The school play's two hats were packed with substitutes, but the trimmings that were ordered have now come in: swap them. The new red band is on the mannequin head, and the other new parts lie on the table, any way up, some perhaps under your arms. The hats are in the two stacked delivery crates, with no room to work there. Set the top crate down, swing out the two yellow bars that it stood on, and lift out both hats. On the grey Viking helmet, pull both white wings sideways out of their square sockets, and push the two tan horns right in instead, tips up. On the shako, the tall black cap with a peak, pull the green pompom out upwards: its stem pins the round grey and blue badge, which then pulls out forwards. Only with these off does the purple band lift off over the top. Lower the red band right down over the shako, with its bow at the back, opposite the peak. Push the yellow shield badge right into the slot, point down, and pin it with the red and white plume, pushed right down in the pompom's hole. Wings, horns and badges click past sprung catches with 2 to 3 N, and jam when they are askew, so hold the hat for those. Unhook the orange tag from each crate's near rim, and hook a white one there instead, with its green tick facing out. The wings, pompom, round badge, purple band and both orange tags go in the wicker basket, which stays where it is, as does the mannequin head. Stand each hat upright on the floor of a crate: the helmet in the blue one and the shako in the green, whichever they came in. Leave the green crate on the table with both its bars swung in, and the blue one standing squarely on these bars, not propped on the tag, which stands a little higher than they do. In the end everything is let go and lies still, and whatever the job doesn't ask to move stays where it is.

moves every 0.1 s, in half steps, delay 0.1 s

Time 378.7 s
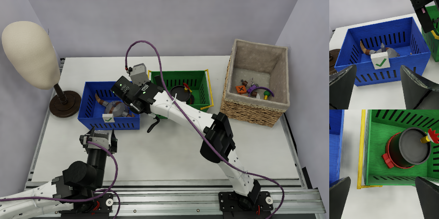C558 R486689386515558580594467506092 L444678343504491600598519498062

R504496504506506500500
R504496504506506500500
R503496503
hold
hold
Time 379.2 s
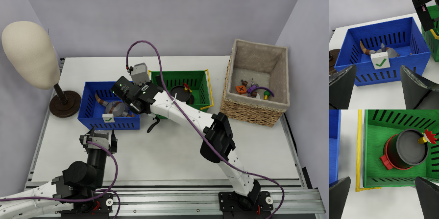C558 R487688386518556581594467502092 L444678343504491600598519498062

hold
hold
R499496499
hold
hold
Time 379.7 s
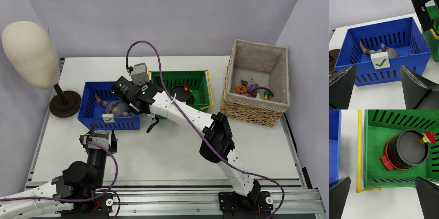C558 R486688387518555581595468501092 L444678343504491600598519498062

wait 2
R515480492500500506500 L507502510495500497500
R528458486502500511500 L515504519488502492500
R548442481505500520500 L529506538474504486500
R564422478508498533500 L544508552464508478500
R572412484512498546495 L556518560456512472506
